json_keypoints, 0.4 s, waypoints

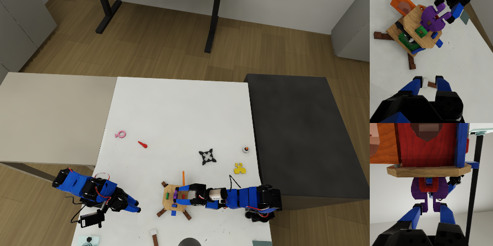R 0 -6 147, 3 100 3, -100 2 3, 28. L -45 128 146, -16 -72 -67, -66 -43 62, 23. Camera -90 -19 824, 47 2 -88, 8 -100 2
{"right": {"points": [-2.9, -126.3, 143.5, 24.1, -7.0, 146.1, -23.9, -5.8, 147.5]}, "left": {"points": [-25.3, 214.2, 226.8, -59.0, 118.6, 159.1, -30.8, 137.1, 132.5]}}

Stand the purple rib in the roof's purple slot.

{"right": {"points": [-2.1, -125.9, 133.5, 10.9, -6.2, 137.0, -9.1, -5.7, 137.6]}, "left": {"points": [-25.4, 214.3, 226.8, -59.4, 118.5, 159.3, -30.5, 137.4, 132.2]}}
